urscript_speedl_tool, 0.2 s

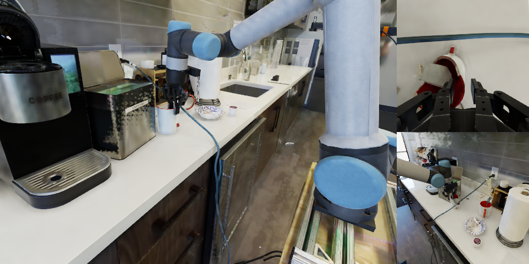R -79 265 801, -6 100 6, 71 9 -70, 26. Camera 378, 3 41 91, 100 -6 0

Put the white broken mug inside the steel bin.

speedl(in_tool([0.000, 0.001, -0.003, 0.00, 0.00, 0.00]), a=5)
rq_move(177)
